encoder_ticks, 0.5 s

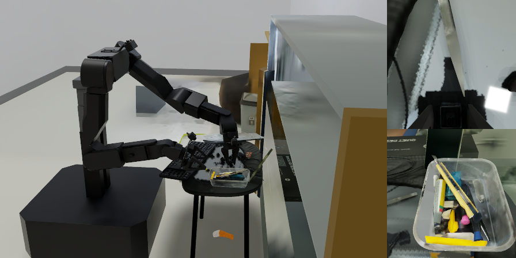R joints 4 4 -1 -104 -4 0 31, 448 -224 88, 94 0 -35, 0 -100 0, 99. L joints 55 6 -40 27 14 -50 -45, 563 -63 17, 12 -42 -90, -97 -26 -1, 26. Camera 562 -1767 802, -10 93 -34, 99 10 0
2091,2090,2038,864,2000,2048,2401,99,2671,2118,1592,2354,2208,1480,1538,26

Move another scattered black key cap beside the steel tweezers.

2093,2090,2038,866,2000,2049,2397,99,2656,2080,1637,2465,2277,1444,1409,27
